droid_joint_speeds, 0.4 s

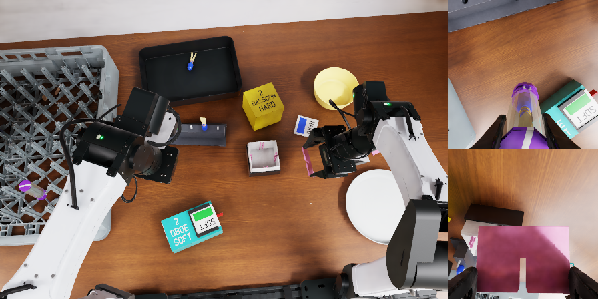R joints -7 93 65 -61 -29 76, 288 -200 113, 6 49 -87, -99 -11 -13, 65. L joints -23 83 79 -71 -2 -3, 277 131 208, 25 -8 -97, -34 -94 -1, 26. Camera 21 11 915, 36 -2 -93, -8 -100 -1

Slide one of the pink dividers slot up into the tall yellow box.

[0.08, 0.33, 0.32, -0.11, -0.51, 0.17, 0.38, 0.00, 0.00, 0.00, 0.00, 0.00, 0.00, 1.00]
